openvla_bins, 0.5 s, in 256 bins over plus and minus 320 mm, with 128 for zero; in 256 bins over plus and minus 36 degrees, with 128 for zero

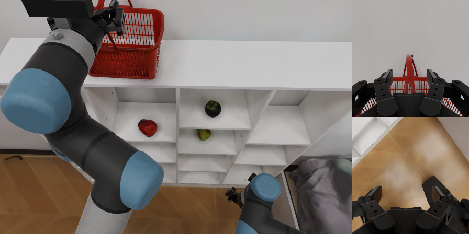R 247 352 864, -1 55 83, 73 58 -37, 85. L -161 -232 469, 6 -77 63, 100 5 -3, 57. Camera 971, 0 -54 -84

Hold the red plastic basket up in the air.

128 128 128 128 128 128 255 129 120 133 127 127 127 126
